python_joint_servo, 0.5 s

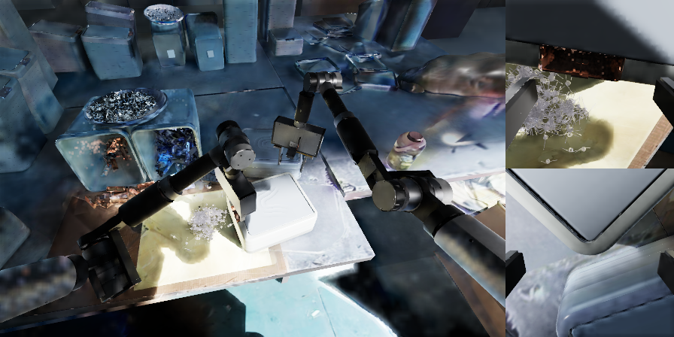R joints 165 -103 -83 -20 -6 101 -145, 711 -134 126, -11 6 -99, 41 91 1, 73. L joints -126 -104 148 -88 -25 115 -7, 531 45 132, 2 -1 -100, -86 -50 -1, 64. Torso joints 551. Base. Head 0 48. Camera 146 0 741, 67 0 -75, 0 -100 1
right.servo_j([2.887, -1.802, -1.444, -0.352, -0.096, 1.771, -2.530])
right.gripper.move(0.073)
left.servo_j([-2.194, -1.810, 2.577, -1.529, -0.432, 2.012, -0.128])
left.gripper.move(0.064)
torso.move(0.551)
base.move(0.000, 0.000, 0.000)
head.move(0.000, 0.836)

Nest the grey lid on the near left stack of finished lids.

right.gripper.move(0.072)
left.servo_j([-2.035, -1.862, 2.641, -1.700, -0.247, 2.074, -0.674])
left.gripper.move(0.069)
